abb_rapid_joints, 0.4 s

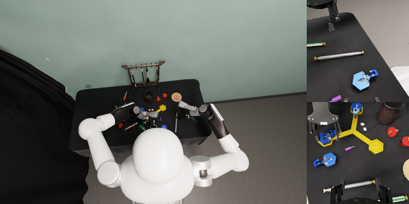R joints 25 63 -26 -103 25 35 59, 424 -204 151, 26 63 -74, 93 -37 1, 63. L joints -86 28 119 -79 -54 -1 -45, 377 -24 73, -21 -67 -71, -96 30 0, 56. Camera 0 -2 1267, 44 0 -90, -5 -100 -2
T_ROB_R: MoveAbsJ [24.8,62.8,-25.8,-102.7,24.9,35.5,58.8], vmax, fine, tool0;
T_ROB_R: g_MoveTo 63.1;
T_ROB_L: MoveAbsJ [-85.8,28.3,118.5,-78.8,-54.3,-1.4,-44.6], vmax, fine, tool0;
T_ROB_L: g_MoveTo 56.0;

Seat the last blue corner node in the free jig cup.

T_ROB_R: MoveAbsJ [32.3,59.6,-32.2,-98.3,19.0,28.7,68.3], vmax, fine, tool0;
T_ROB_R: g_MoveTo 64.2;
T_ROB_L: MoveAbsJ [-86.9,42.1,117.0,-89.1,-55.1,4.2,-38.6], vmax, fine, tool0;
